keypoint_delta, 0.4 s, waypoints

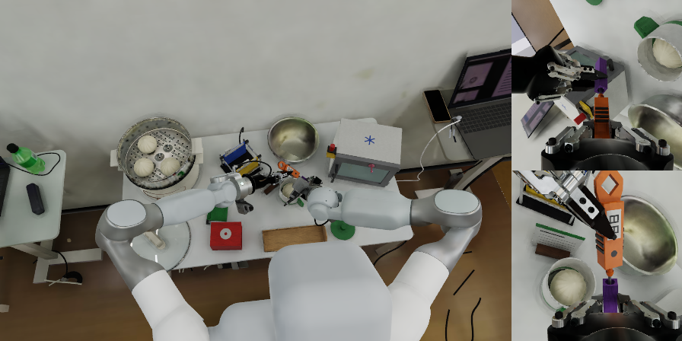R 167 1236 546, -5 79 61, 62 -46 64, 19. L 95 1175 558, 80 41 45, -58 72 38, 21. Camera 1409, -2 90 43, 100 2 0

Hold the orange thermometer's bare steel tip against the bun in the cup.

R500500500511491512488509488 L514513497513484491489514506
